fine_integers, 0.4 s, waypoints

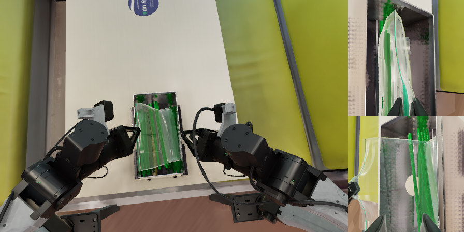R 204 -71 235, 51 60 -62, 0 -72 -70, 28. L 232 66 217, 48 -60 -64, 1 -73 68, 8. Camera 89 10 826, 27 -8 -96, -11 -99 5
20437,-7101,23510,-23004,2611,-6279,2784,23157,6612,21690,23301,2447,5937,814

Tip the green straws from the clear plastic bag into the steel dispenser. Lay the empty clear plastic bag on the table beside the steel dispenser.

19532,-8681,24224,-23430,2446,-5874,2800,23103,6631,26164,23329,2200,5859,0
